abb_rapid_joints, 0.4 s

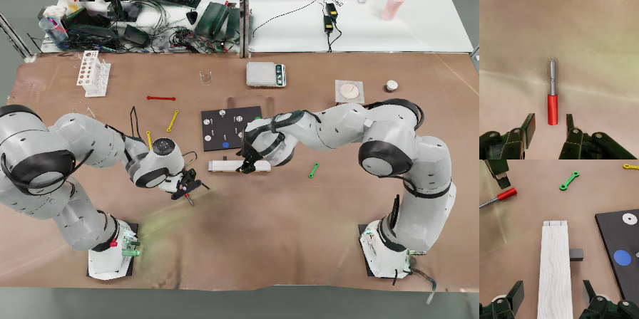R joints 53 28 8 -121 94 166 -120, 310 38 60, 0 61 -79, 100 0 -1, 72. L joints -55 -5 2 -169 3 166 91, 197 263 53, 0 0 -100, -56 83 0, 40. Camera -300 28 1286, 45 0 -89, 0 -100 0
T_ROB_R: MoveAbsJ [52.7,28.0,8.4,-120.5,94.3,166.0,-119.6], vmax, fine, tool0;
T_ROB_R: g_MoveTo 71.9;
T_ROB_L: MoveAbsJ [-54.7,-4.7,1.6,-169.4,2.7,165.5,90.7], vmax, fine, tool0;
T_ROB_L: g_MoveTo 39.7;

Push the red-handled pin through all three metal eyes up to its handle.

T_ROB_R: MoveAbsJ [52.7,27.9,8.4,-120.6,94.3,166.0,-119.6], vmax, fine, tool0;
T_ROB_R: g_MoveTo 71.6;
T_ROB_L: MoveAbsJ [-55.0,-4.2,1.8,-169.5,1.8,165.9,91.2], vmax, fine, tool0;
T_ROB_L: g_MoveTo 40.0;
